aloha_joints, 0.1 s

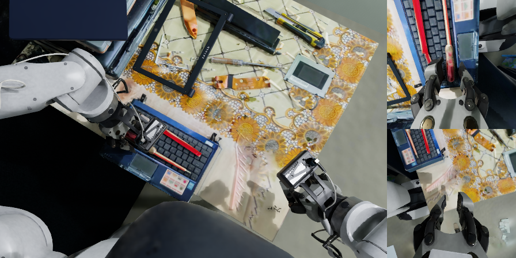R joints -12 -23 20 -125 -5 -15 55, 361 -94 121, 21 64 -74, 95 -30 0, 26. L joints -17 -4 24 -124 28 -54 -39, 273 248 43, -4 -43 -90, -100 7 1, 34. Camera 179 30 843, 23 14 -96, 52 -85 0
[-0.304, -0.074, 0.414, -2.166, 0.481, -0.938, -0.683, 0.28, -0.210, -0.408, 0.347, -2.178, -0.092, -0.263, 0.961, 0.21]

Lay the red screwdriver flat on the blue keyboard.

[-0.364, -0.014, 0.372, -2.205, 0.309, -0.943, -0.819, 0.28, -0.210, -0.408, 0.347, -2.178, -0.092, -0.263, 0.961, 0.22]
